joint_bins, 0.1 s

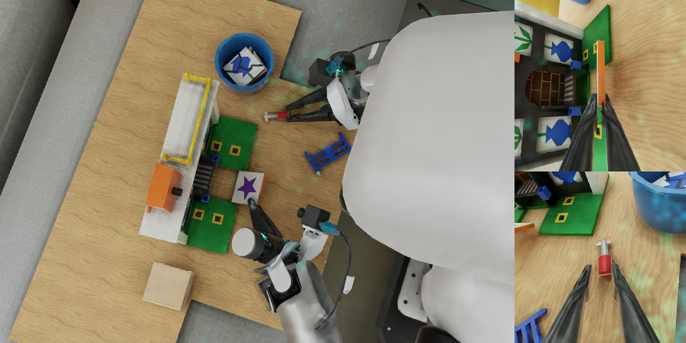R joints 3 -28 23 3 36 5 4, 238 -145 40, 78 40 -48, 31 -91 -27, 18. L joints -21 28 -55 4 35 -3 6, 241 24 59, 63 -65 -44, -61 -6 -79, 5. Camera 202 130 955, 6 -17 -98, -94 -34 0

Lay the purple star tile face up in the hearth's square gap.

128 128 128 130 129 131 125 120 128 127 128 130 128 129 127 0
